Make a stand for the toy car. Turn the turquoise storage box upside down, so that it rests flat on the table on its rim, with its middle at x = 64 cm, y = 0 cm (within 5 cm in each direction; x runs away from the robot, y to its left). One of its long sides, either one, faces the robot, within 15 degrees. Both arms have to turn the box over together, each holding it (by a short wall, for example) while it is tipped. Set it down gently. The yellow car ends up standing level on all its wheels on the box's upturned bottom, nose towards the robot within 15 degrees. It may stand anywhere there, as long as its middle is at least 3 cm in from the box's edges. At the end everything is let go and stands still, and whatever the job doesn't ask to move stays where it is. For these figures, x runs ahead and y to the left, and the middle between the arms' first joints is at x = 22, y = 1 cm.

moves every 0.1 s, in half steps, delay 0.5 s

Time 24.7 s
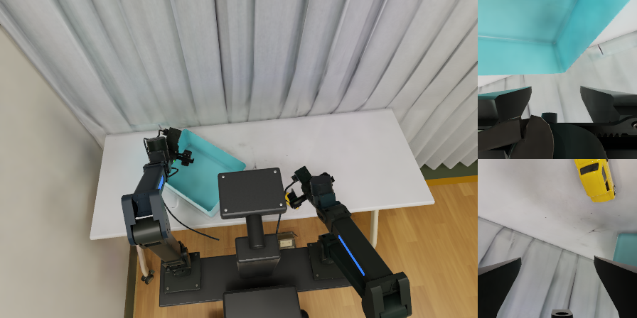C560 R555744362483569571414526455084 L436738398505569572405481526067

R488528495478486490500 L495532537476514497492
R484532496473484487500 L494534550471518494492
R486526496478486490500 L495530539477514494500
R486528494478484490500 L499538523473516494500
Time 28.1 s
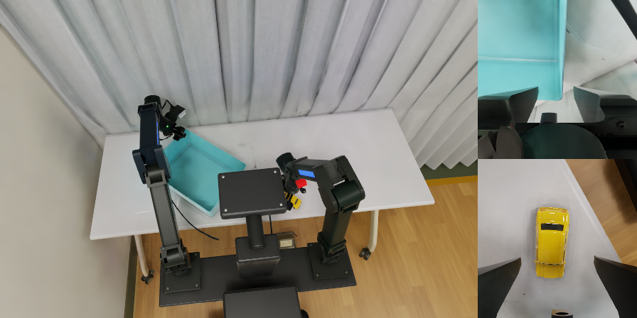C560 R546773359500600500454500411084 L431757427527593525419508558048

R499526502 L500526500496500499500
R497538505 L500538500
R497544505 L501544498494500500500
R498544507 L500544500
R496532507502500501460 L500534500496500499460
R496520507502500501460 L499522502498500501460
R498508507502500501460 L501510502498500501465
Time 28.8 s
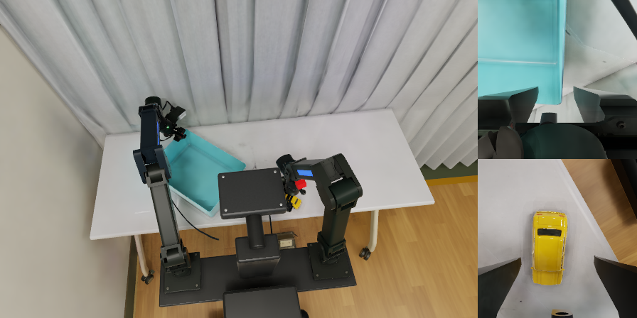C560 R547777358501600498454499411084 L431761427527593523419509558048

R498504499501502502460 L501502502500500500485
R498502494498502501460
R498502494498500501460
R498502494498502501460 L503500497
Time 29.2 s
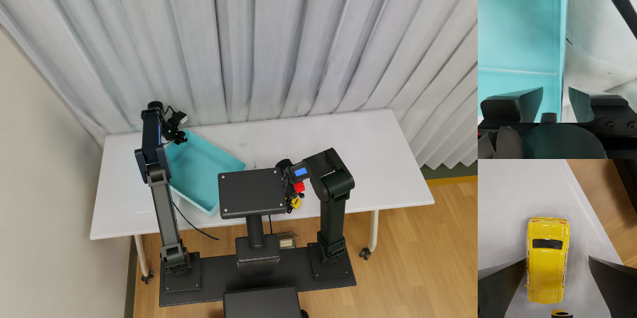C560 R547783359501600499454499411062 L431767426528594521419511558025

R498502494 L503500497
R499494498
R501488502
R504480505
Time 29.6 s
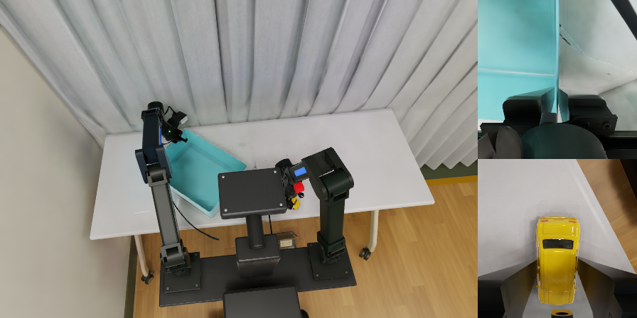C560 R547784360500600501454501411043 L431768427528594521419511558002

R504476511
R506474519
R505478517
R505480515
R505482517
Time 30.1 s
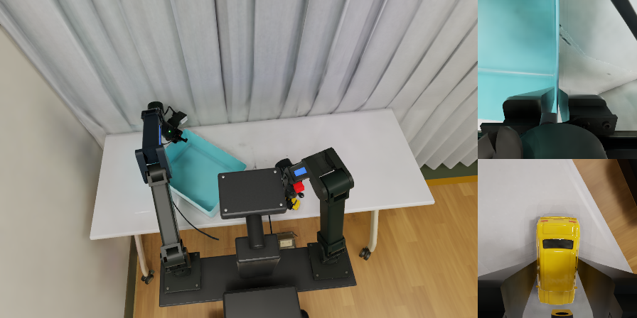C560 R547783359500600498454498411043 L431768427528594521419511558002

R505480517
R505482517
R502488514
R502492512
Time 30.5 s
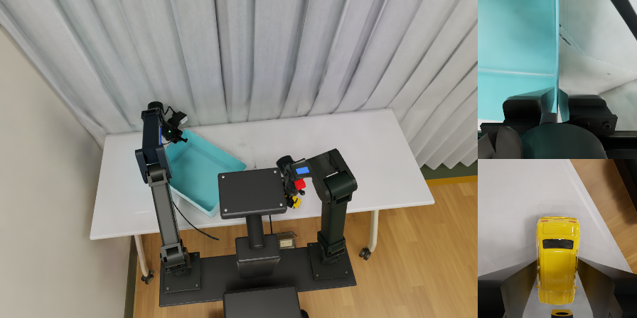C560 R547780360500600498453498412043 L431768427528594521419511558002

R502494512
R502494512
R502494512
R502494512
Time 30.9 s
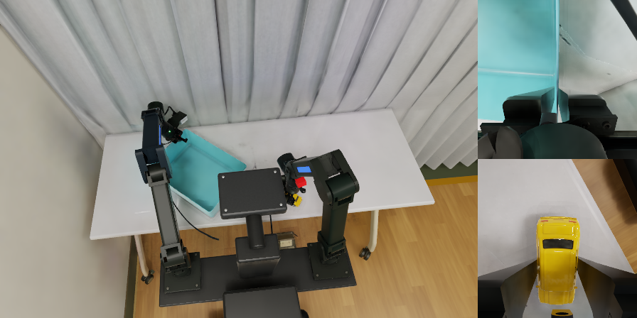C560 R547778361500600498453498412043 L431768427528594521419511558002

R501494510
R502496508
R504498505
hold
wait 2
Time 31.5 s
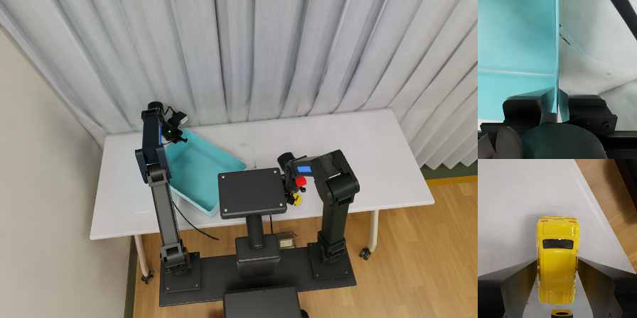C560 R547777362500600499453499412043 L431768427528594521419511558002

hold
R502500508500498500490 L505500494498496501498
R507500517 L508500491
R515502535498496501490 L513500481498486501498
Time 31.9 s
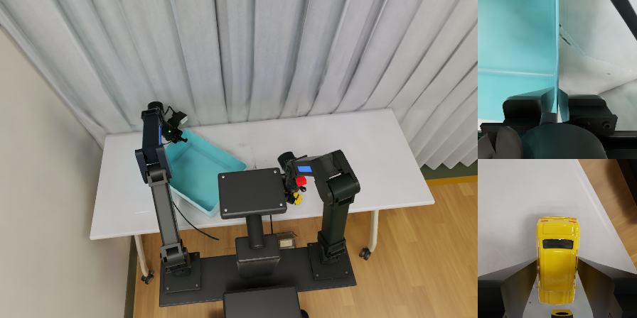C560 R548777363500600500453500412043 L431768427528594521419511558002

R525504547498494501490 L517498474501480502498
R528502558498490501490 L520498471501474502498
R529502562498490501490 L523498472501472502498
R526502553496490499490 L518496478502474501498
R526504553496490499490 L523496472503472503498
R527504554496490499490 L526496467503470503498
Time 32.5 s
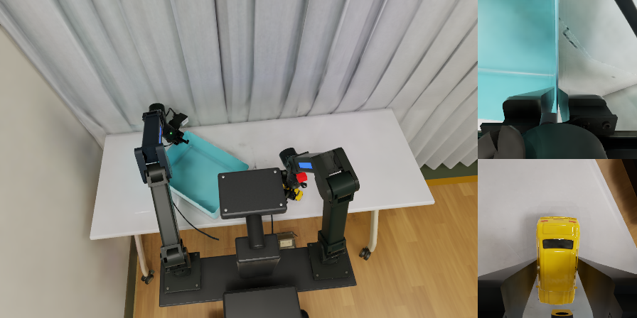C560 R550776368500600501455501411043 L433768423527594521417512555003

R530504556498490501490 L526496469503470503498
R530504556496490499490 L527494471504470501498
R530506558496490499490 L532494467504470501498
R528506556496490499490 L529494470506470500498
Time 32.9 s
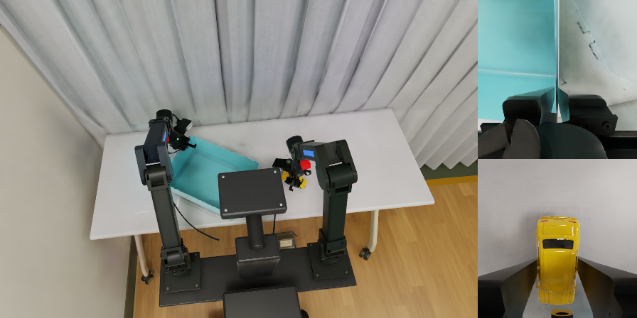C560 R555776382500600501460501408043 L440768415523594524410512542003

R530510556496490499490 L534494467506468500498
R530516556494490502490 L541492462506466500498
R522516539494492502490 L532492476506472500498
R517524528494494502490 L530492476506472500498
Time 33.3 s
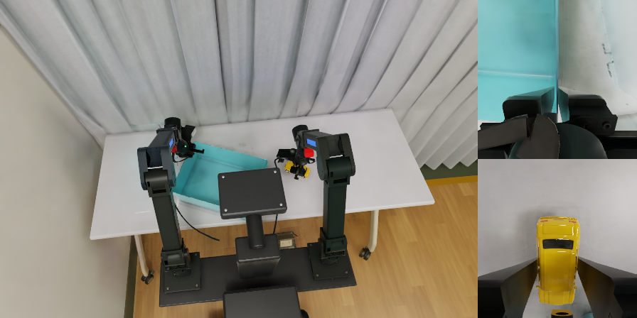C560 R560776393500600501464501407043 L446768407519595526405511529003

R513530528496494501490 L535492471508472500498
R508536520 L534490473509472501498
R507534508 L530490482509476501498
R500526500 L518490497509482501498
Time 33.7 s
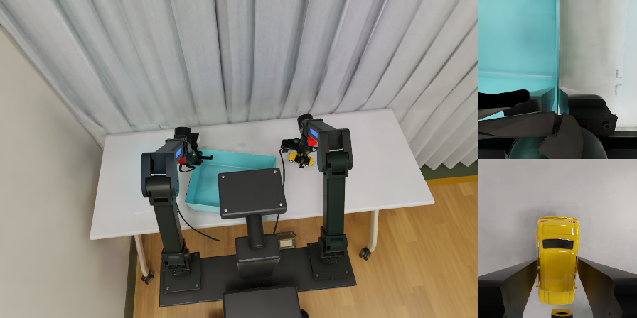C560 R566777406500600501469501405043 L453768397513595528401510512002

R498518499 L507490504511486501498
R498510499 L498490513511490501508
R499510496 L496490520511494501500
R499510496 L494490523511494503500
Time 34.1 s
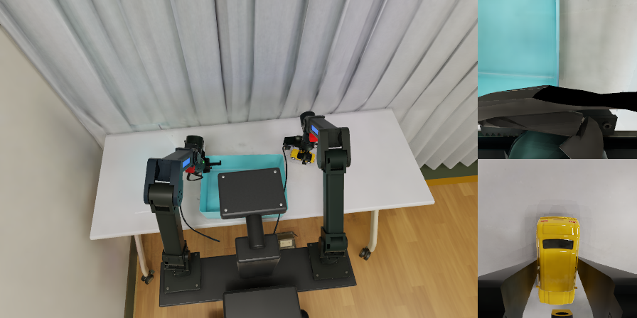C560 R569782411500600500472500404043 L461768388509595529401510497002

R497510497 L494490523511496503500
R499508496 L494490523509496503500
R497506497496500501529 L494490523509496503500
R499506496498500501529 L494490521509496503500
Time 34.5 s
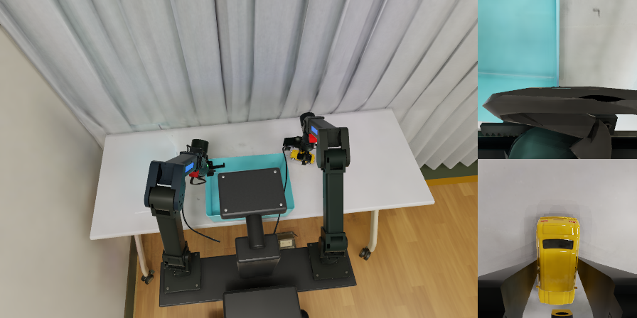C560 R569783412500600501472501404043 L463768386508595529401510493002

R499504496498500501526 L494490521509496501500
R498500499498500501507 L493492519507498502500
L494492514505498503500
L493494511
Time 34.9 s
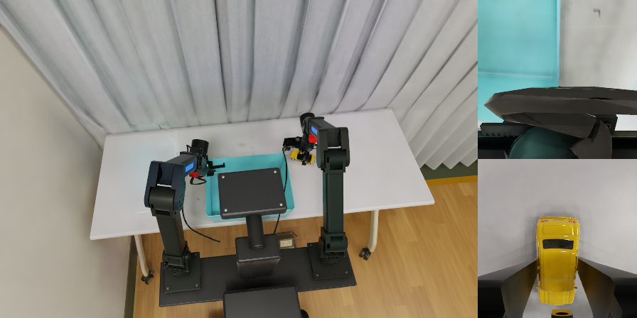C560 R569784412500600500472500404044 L463768386507595529401510492003

R499502496 L494496506
L497498503498500501500
L499498502494502500500
R499492498 L499500498483502499500
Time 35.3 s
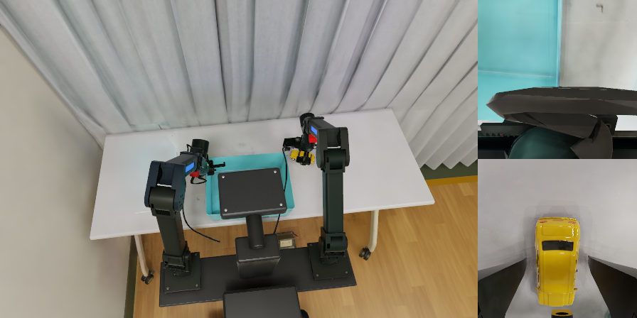C560 R568784412500600500472499404071 L463768387507595531401510492003

R499480498 L501504491473504500500
R498460499500502500500 L503506482464506498500
R494442502502506501500 L503510474455508497500
R487430500501514502500 L504510472453508496500
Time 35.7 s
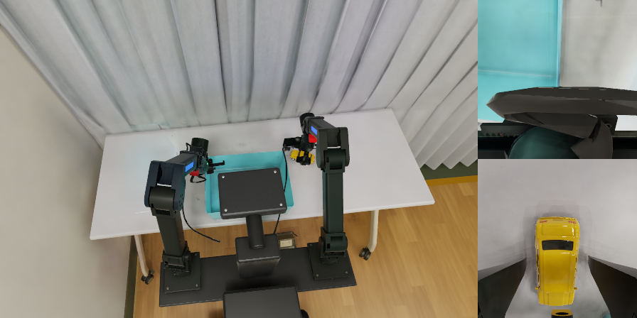C560 R568784412500600499472499404071 L462767389506594532401509491003

R483428493497520503500 L505510467451506496500
R476434484494530502496 L504508465450506494500
R471442480492538502500 L504506465450506492500
R466450477490542503494 L505504463448506493500
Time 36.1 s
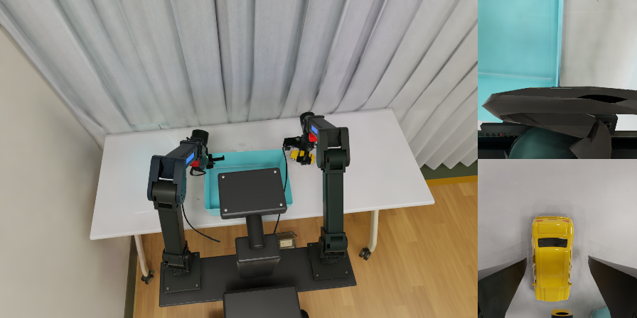C560 R568781411500600498472498404071 L462766391506598520401508491003

R464454478490546501500 L505502461448504493500
R466454477489546499495 L506502458451504492500
R466452477489546499500 L506502458453502491500
R466452477489546499495 L507502460462502493500
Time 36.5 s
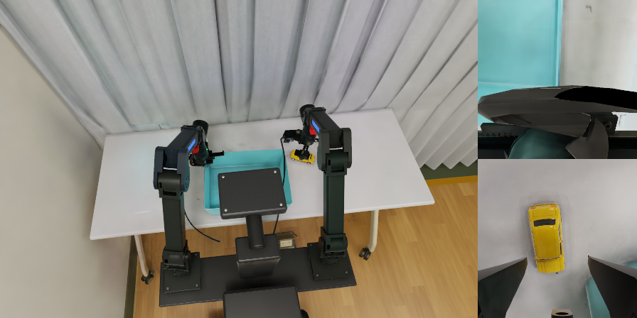C560 R564768409498600495456495410068 L462767392508600494401508492003

R466452477489546497500 L505500461469502495500
R468454476488548495494 L505500463475500495500
R468454476488548495500 L506502465480500496500
R468454476489546493495 L505502467482500497500
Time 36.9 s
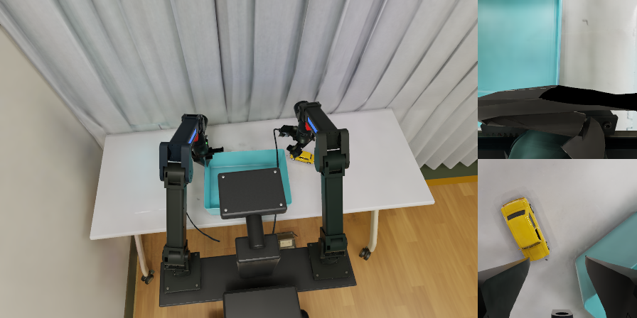C560 R557761404495599488434488425063 L462767392511596473401509492003

R468456478489546491500 L505502469484500496500
R473476481484542490495 L505502469484500496500
R478496482483540491500 L505502475487500498500
R487530483478534488500 L505502484491500499500
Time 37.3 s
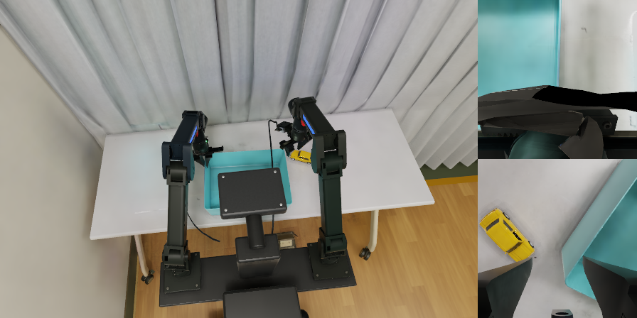C560 R550753400493598482416484448056 L462767391512594467401510492003

R492548488479530487500 L503500491
R498554494482520489500 L503500497
R501548498488510493500 L503500497
R504538501492506494500
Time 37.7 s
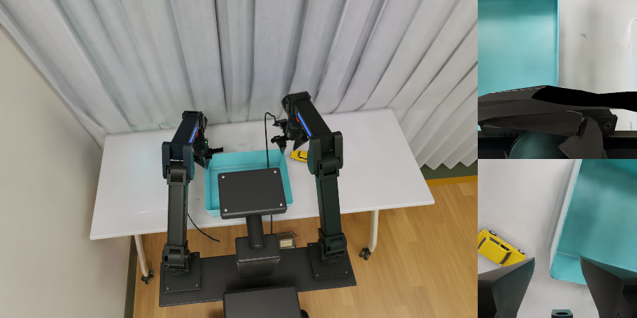C560 R544749396492596475405485472051 L462767388512592462401510491002

R502530501496504495500
R503524503499502496500
R504520505499500496500
R505518503
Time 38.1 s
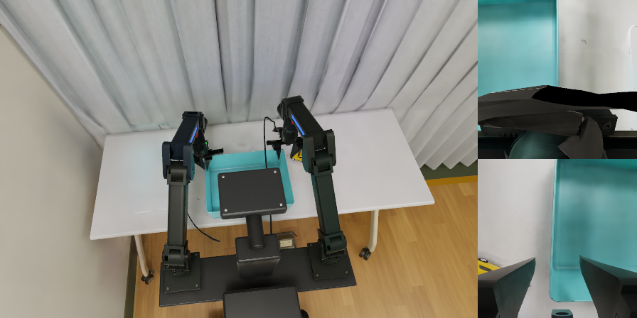C560 R543757394493593465402487486051 L462767387513591461401510491002

R504516501
R505512503499500496500
R505514503
R504514501
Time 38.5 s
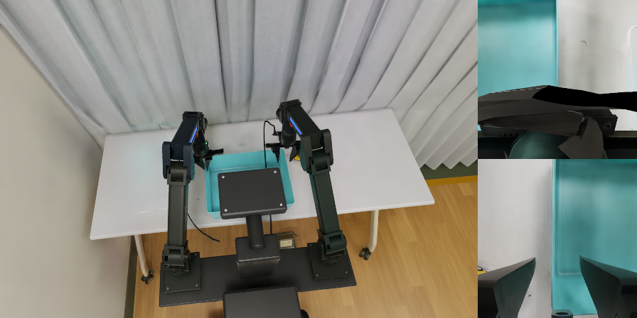C560 R543763394494592461401488488051 L462767387513591460401510491002

R504508501
R505504503
R505502503
R505502503
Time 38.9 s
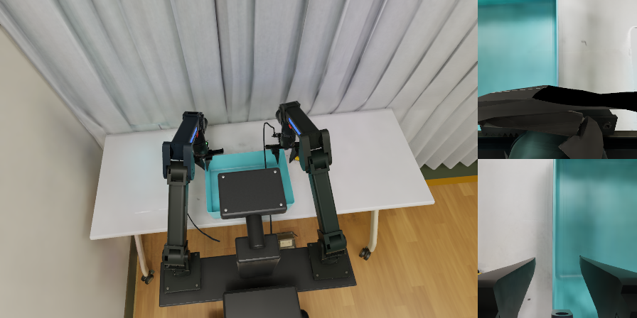C560 R543766394494591460401488489051 L462767387513591460401510491002

R505502503
R505500503
R505500503
hold
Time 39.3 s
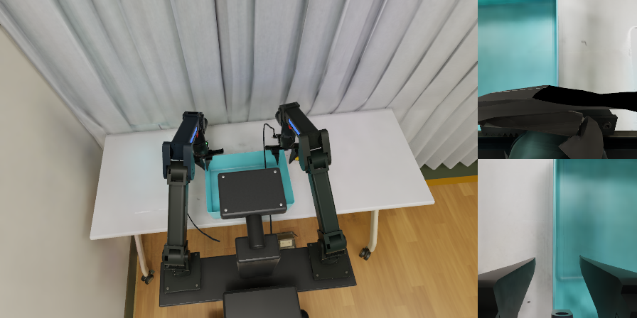C560 R543767394494591459401489489051 L462767387513591460401510491002

hold
R500500500500500500460 L501500502500500500490
R500500500500500500460
R500500500500500500462
R500500500500500500482
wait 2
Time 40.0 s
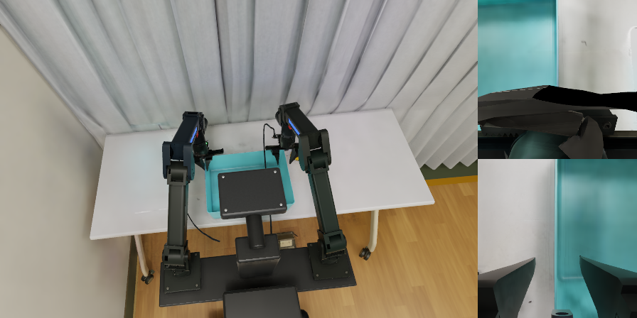C560 R543767394495591460401490489044 L462767387513591460401510491002

hold
hold
hold
hold
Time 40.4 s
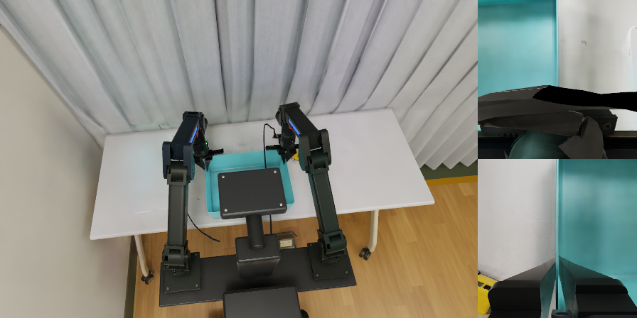C560 R544767394496591460401490489002 L462767387513591460401510491002

R499490502504500501498 L499492502506500500498
R499482504509500501498 L499484504511500501498
R499460511520500502498 L498460513521500502498
R497438518530500503498 L498440521530500503498
R497420524539500505498 L497422526541500504498
R497414524542500506498 L496414522544500506498
R493416525544500506498 L495416525545500505498
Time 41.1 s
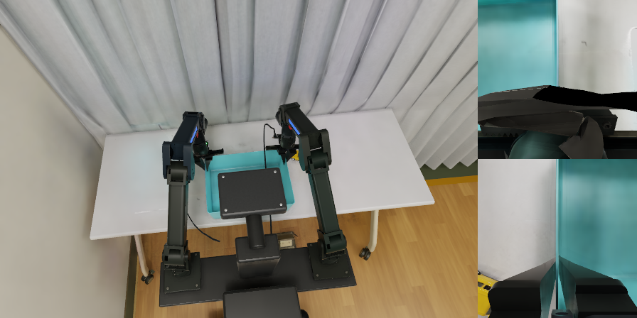C560 R544767394495592460401490489002 L463767386513591461401510491002

R493420525546500507498 L494420529547502504498
R493426525546500507498 L492426530548502506498
R492428530548500506498 L493428531550500506498
R493432531548500506498 L492432534550500506498
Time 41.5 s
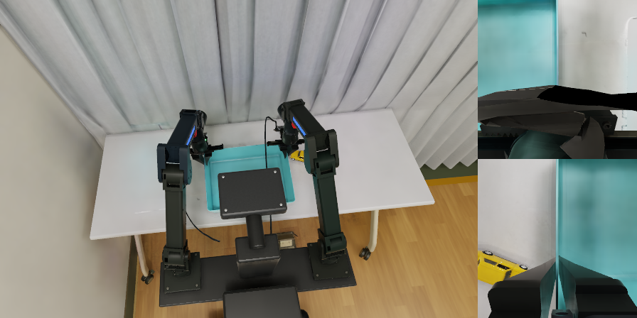C560 R544756397494598479401491487002 L463756389511597479401510493002

R492436534550500508498 L492434536552500507498
R492440534550500508498 L493438538552500507498
R492442536552500507498 L491440540552500507498
R491446538552498507498 L492446542554500506498
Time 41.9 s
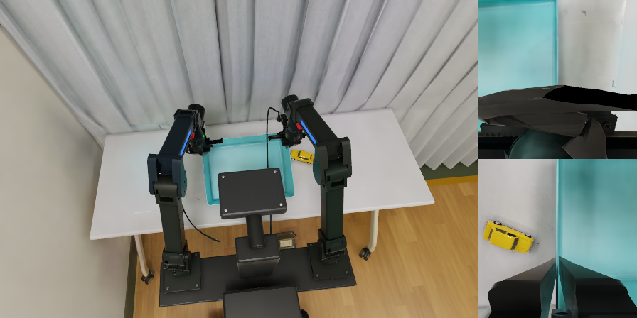C560 R544743400492600505401493485002 L463743393509599505401509495002

R491448540554498506498 L491448540556500506498
R490452543555498508498 L492452542556498506498
R492454542557498508498 L493452544559500507498
R490458543557498508498 L493456544559500507498
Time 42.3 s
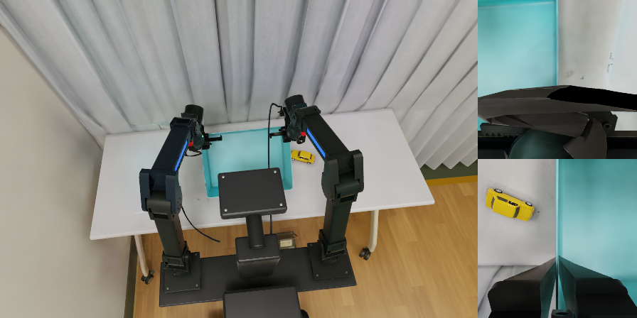C560 R543734404489594532402494483002 L462733396506595532400507498002

R490460543559498507498 L491458545561500507498
R490460543559498509498 L493458544561500507498
R490458543561498509498 L493456544562500506498
R490454543561498509498 L493450544562500506498
